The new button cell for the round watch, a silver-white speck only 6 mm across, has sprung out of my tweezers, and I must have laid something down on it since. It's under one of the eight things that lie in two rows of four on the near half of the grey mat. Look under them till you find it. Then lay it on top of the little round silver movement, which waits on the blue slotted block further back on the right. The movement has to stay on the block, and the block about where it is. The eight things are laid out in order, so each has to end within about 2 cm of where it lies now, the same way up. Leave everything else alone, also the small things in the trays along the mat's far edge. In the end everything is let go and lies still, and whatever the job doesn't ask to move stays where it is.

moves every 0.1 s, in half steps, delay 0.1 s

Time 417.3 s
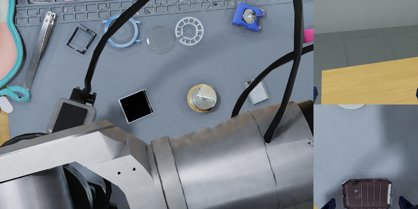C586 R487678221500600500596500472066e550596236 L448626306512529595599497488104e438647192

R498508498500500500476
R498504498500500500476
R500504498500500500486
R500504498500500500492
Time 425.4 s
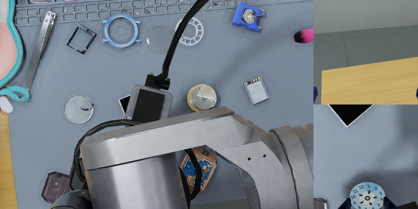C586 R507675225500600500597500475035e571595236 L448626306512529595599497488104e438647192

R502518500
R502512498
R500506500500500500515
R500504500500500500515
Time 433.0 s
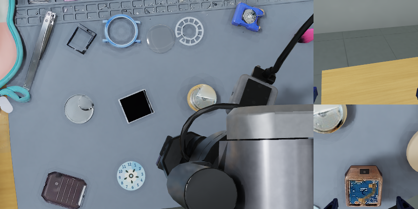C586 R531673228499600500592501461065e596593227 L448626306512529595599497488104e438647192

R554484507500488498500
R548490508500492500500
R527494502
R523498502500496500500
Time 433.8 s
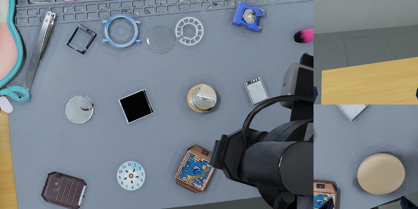C586 R545670230500600500596500471070e607587219 L448626306512529595599497488104e438647192

R516498501
R514498502500496500500
R514498502
R512498502
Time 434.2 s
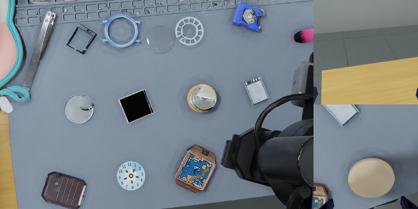C586 R548670231500600500597500474070e609586217 L448626306512529595599497488104e438647192

R506500501
hold
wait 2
R502520500
R502540500
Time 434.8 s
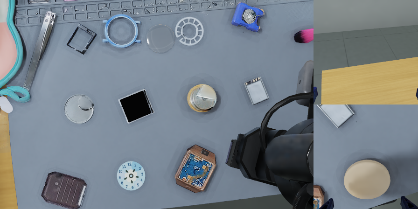C586 R549670231500600500597500474070e610586216 L448626306512529595599497488104e438647192

R501540496
R500530498
R500520500
R502514500
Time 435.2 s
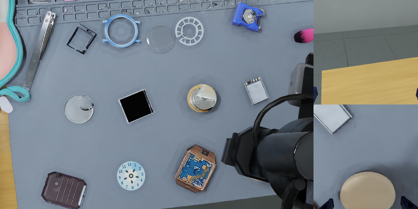C586 R549677231500600500597500474070e610589216 L448626306512529595599497488104e438647192

R500506500500498500475
R500502500500498500475
R500500500500500500486
R500500500500500500491
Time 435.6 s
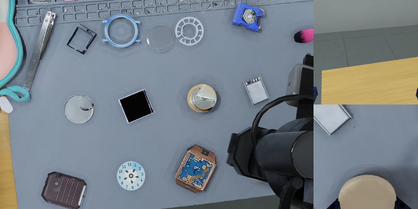C586 R549678231500600500597500475055e610590216 L448626306512529595599497488104e438647192

R500500502500500500491
R500500502500500500491
R500490500
R500480500
R499458496
R498444488
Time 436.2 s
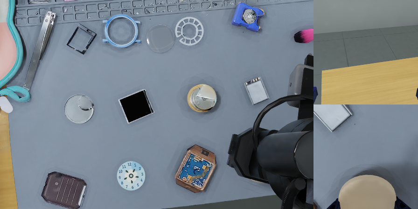C586 R549676230500600499597500474055e610589216 L448626306512529595599497488104e438647192

R495442483
R494446477
R496468487
R500490498e502504498
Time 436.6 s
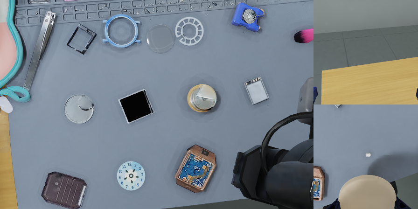C586 R548665226499600499597500474055e611583216 L448626306512529595599497488104e438647192

Re502508498
hold
hold
hold
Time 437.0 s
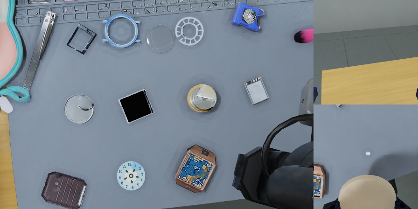C586 R548665226500600499597500474055e611584216 L448626306512529595599497488104e438647192

R509502515
R515508532
R524520549
R529530554
R522522537
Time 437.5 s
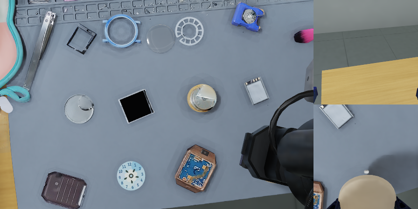C586 R551667233499600500597500476055e611585215 L448626306512529595599497488104e438647192

R520528533
R523540543
R522536537
R511526516
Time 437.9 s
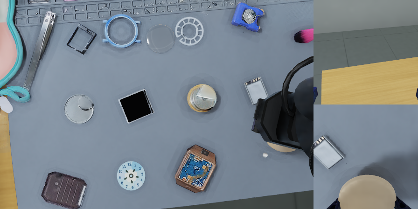C586 R556674241500600500597500475055e611587215 L448626306512529595599497488104e438647192

R503524504
R502520498
R500514498
R500508500502502500514
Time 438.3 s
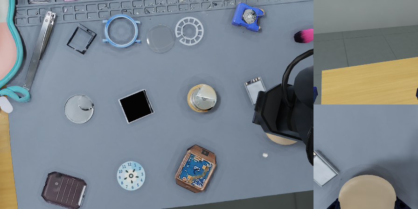C586 R557677242500600500597500475055e611589215 L448626306512529595599497488104e438647192

R500504500502502500514
R500500498500500500510
hold
hold
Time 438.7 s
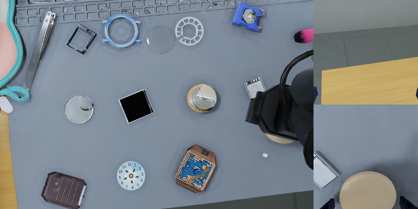C586 R556678242500600500597500474068e611589215 L448626306512529595599497488104e438647192

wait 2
R502482500
R502466500
R490468489
R482480477
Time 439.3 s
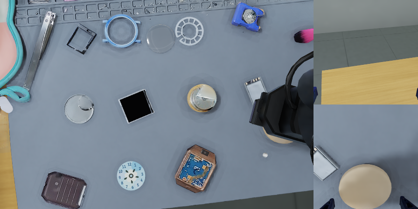C586 R557674241500600500596500474068e611588215 L448626306512529595599497488104e438647192

R485490480
R489494486500498500460e500510500
R489496484500498500460e500512498
R485498480500498500464
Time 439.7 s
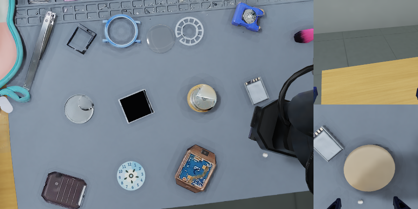C586 R554672237500600500597500474045e611588215 L448626306512529595599497488104e438647192

R487498486502500500483
R490498488500500500493
R492500487
R491500485
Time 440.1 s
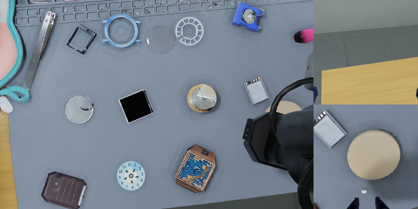C586 R552672234500600500596500474018e611589215 L448626306512529595599497488104e438647192

R492500487
R495500493
hold
hold
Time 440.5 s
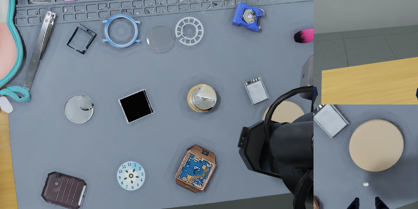C586 R551672232500600500596500474018e611589215 L448626306512529595599497488104e438647192

hold
R498516500
R498532500502498502500
R500532498
R500524498
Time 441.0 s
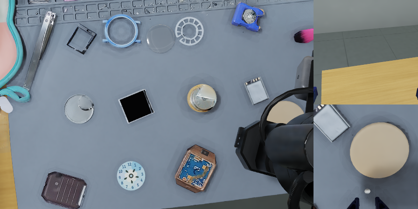C586 R551676232500600501597500475018e611591215 L448626306512529595599497488104e438647192

R498516500
R498512500
R500506500498500500482
R500504500498500500482
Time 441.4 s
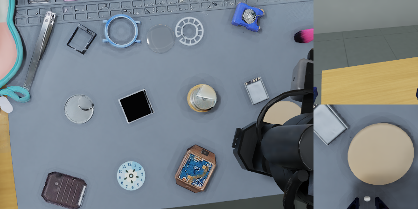C586 R551679232500600501597500475018e610592215 L448626306512529595599497488104e438647192

R498504500500502500493
hold
hold
hold
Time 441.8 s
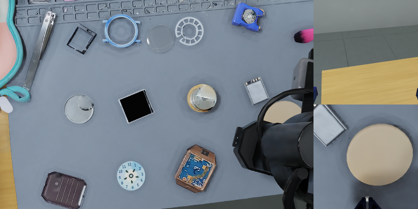C586 R551679232500600500597500474005e610592215 L448626306512529595599497488104e438647192

R498494500
R498484500
R498470500
R501464504
R496472527
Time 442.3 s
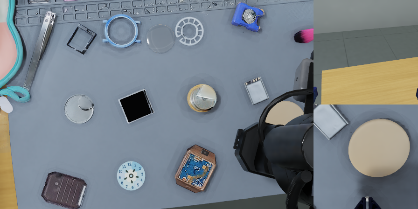C586 R551675232500600500597500474005e610591216 L448626306512529595599497488104e438647192

R492482550
R489486569
R490488573
R491488564
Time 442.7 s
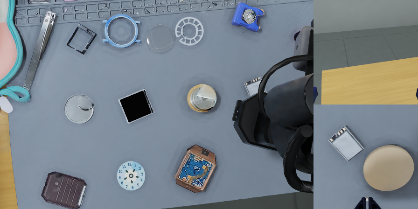C586 R550672240500600500597500475005e608590218 L448626306512529595599497488104e438647192

R490490562e471512523
R490492571e466514526
R490494562
R490494562
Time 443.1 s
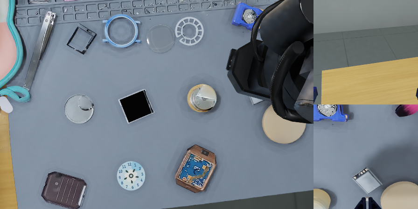C586 R547670254500600500597500475005e601592224 L448626306512529595599497488104e438647192

R488496563
R492496560
R496496535
R496498527
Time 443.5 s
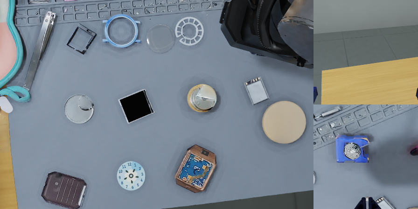C586 R546670265500600500597500475005e595592228 L448626306512529595599497488104e438647192

R495498529
R495498529
R496498525
R497498519
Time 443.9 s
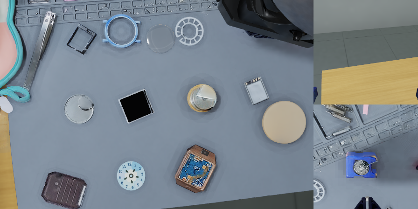C586 R545670271500600500597500475005e590592230 L448626306512529595599497488104e438647192

R499498516
R499498516
R499498516
R497498517
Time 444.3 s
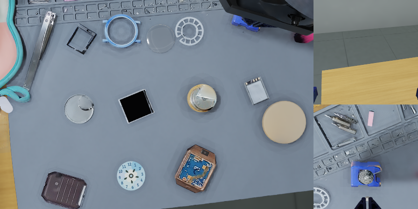C586 R544670274500600500597500474005e588592231 L448626306512529595599497488104e438647192

R498498512
R499498506
hold
hold
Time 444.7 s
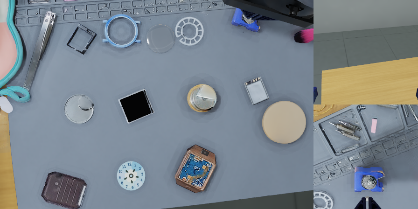C586 R544670276500600500597500474005e586592232 L448626306512529595599497488104e438647192

hold
R503512504
R505526507
R505526503
R502518500
R500512500
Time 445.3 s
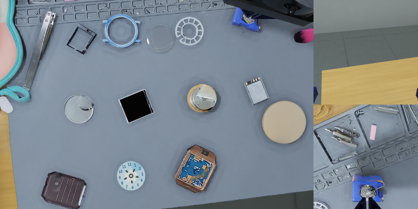C586 R545673277500600500597500474005e586594232 L448626306512529595599497488104e438647192

R500510500
R500506500500500500514
R500504500500500500511
R500502500500500500507
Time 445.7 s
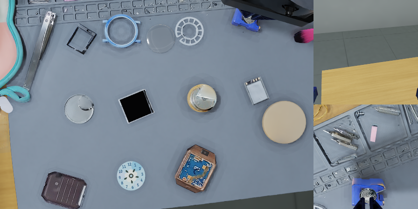C586 R545674277500600500597500474007e585594232 L448626306512529595599497488104e438647192

hold
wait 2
R500494500
R500486500
R500474500
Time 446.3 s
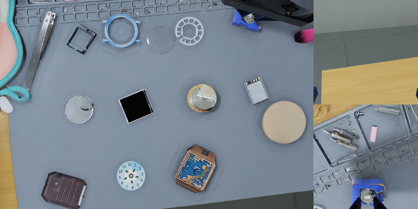C586 R545674277500600500597500474015e585594232 L448626306512529595599497488104e438647192

R500464502
R500474502
R498488502
R500496500
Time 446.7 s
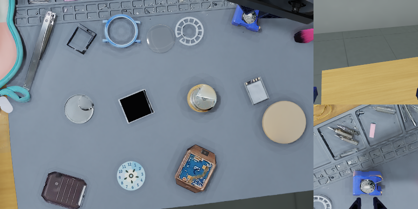C586 R545670277500600500597500475015e586592232 L448626306512529595599497488104e438647192

hold
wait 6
R508500476498498502540
R516500453498494502540
R522504436500494500540
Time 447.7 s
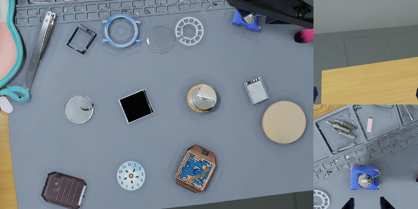C586 R546669274500600500597500475038e589592231 L448626306512529595599497488104e438647192

R519504430500494500522
R518504440500494500510
R518504440498494500500
R520502438
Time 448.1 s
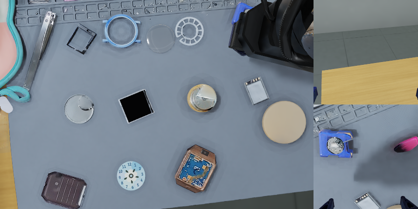C586 R550669261500600500598500479069e599591225 L448626306512529595599497488104e438647192

R519504442500496500500
R508504464
R508504472
R510502472500498502500
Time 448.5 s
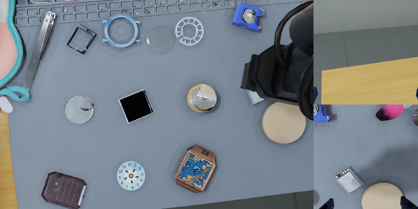C586 R553669252500600500598500481069e606590220 L448626306512529595599497488104e438647192

R511502472
R506502477
R505502479500498500500
R503502483
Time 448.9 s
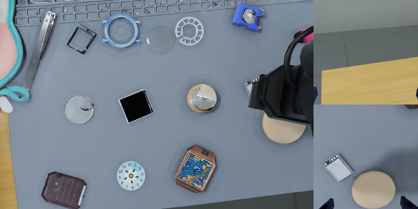C586 R555669247500600500598500482069e609589217 L448626306512529595599497488104e438647192

R504504485
R506504485
R506502485
R503502491
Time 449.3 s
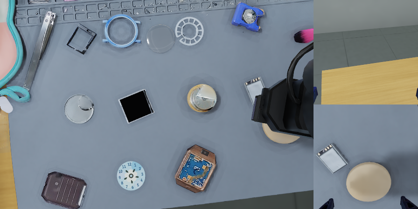C586 R556669244500600500598500482069e611588215 L448626306512529595599497488104e438647192

R501502496
hold
hold
hold
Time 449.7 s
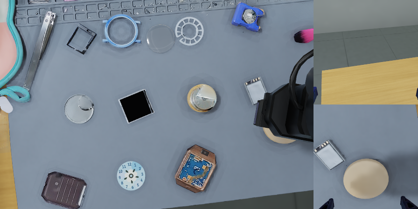C586 R557669243500600500598500482069e611588215 L448626306512529595599497488104e438647192

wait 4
R498522500498498500500
R498542500
R499542496
R502530498
R500520500
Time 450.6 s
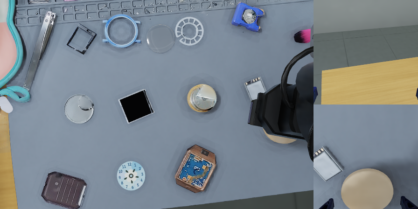C586 R557676243500600500599500483069e611591215 L448626306512529595599497488104e438647192

R500516498
R498508498500500500476
R500504498500500500476
R498502498500500500486
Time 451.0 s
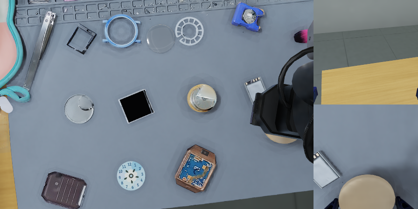C586 R557678243500600500599500483057e611592215 L448626306512529595599497488104e438647192

R500500498500500500491
R500500498500498500491
R500502498500498500491
R500492500
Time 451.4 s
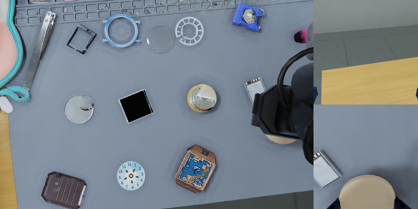C586 R557678243500600500599500483055e611592215 L448626306512529595599497488104e438647192

R500480500
R497470494
R492468489
R484482474
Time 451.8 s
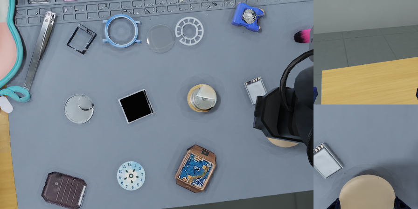C586 R556675242500600500599500483055e611591215 L448626306512529595599497488104e438647192

R478494467
R472506452
R466512441
R479510457
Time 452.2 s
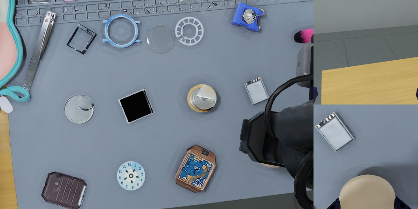C586 R551674234500600501598500482055e611591215 L448626306512529595599497488104e438647192

R493514485e498520498
R502520500
R500518498
R500512500
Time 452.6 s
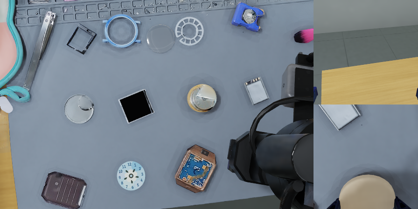C586 R550677230500600500599500484055e610595215 L448626306512529595599497488104e438647192

R498506500498500500514
R500502500498500500514
R500500500500500500510
hold
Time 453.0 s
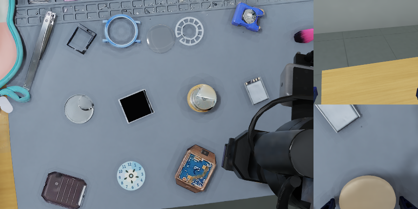C586 R550678231500600500599500483067e610596215 L448626306512529595599497488104e438647192

hold
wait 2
R500482500
R500464500
R498436523502500500536
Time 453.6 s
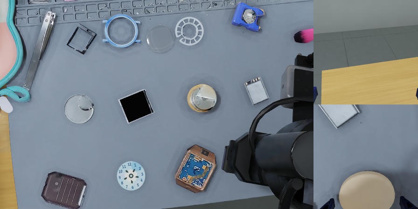C586 R549676230500600499599500483068e610594215 L448626306512529595599497488104e438647192

R496418539502500500536
R492416564504500499522
R492422574502500500505
R492440560
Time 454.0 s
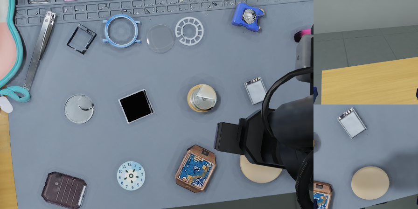C586 R549661238500600499599500484102e608588218 L448626306512529595599497488104e438647192

R493456544
R495478519
R497492509e498486502
Re500490500
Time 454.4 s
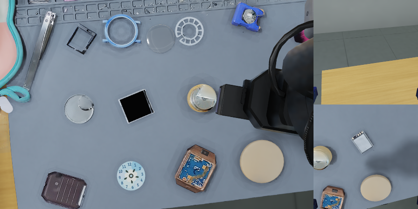C586 R548654245500600499599500484103e605584221 L448626306512529595599497488104e438647192

hold
hold
hold
hold
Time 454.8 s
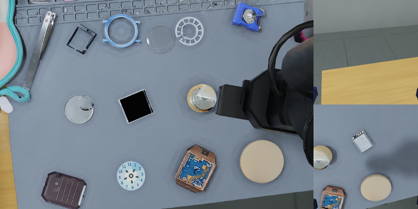C586 R548654245500600499599500484103e605583221 L448626306512529595599497488104e438647192

hold
hold
hold
hold
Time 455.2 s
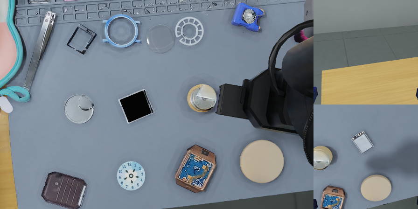C586 R548654245500600500599500484103e605583221 L448626306512529595599497488104e438647192

hold
hold
hold
hold
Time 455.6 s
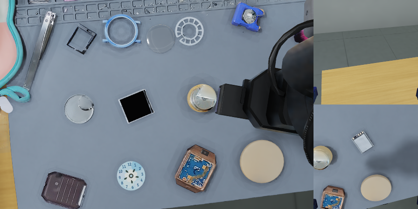C586 R548654245500600500599500484103e605583221 L448626306512529595599497488104e438647192

hold
hold
hold
